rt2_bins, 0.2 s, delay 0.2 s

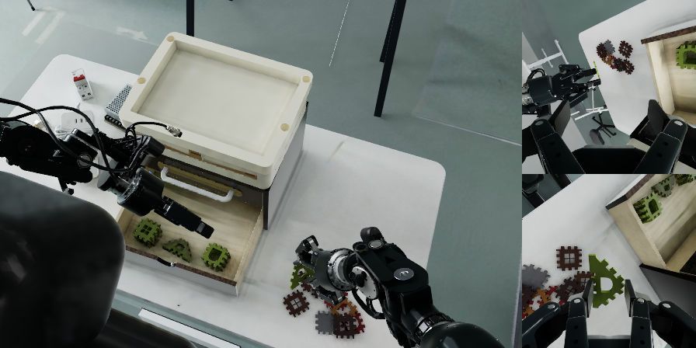R 348 -203 157, 15 44 -88, 57 69 44, 40. L 315 -1 275, 5 -73 -68, 33 65 -68, 87. Camera 7 -235 1115, 47 17 -86, 35 -94 0

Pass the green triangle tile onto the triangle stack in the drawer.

0 123 156 161 159 138 119 172 123 132 151 101 123 122 0
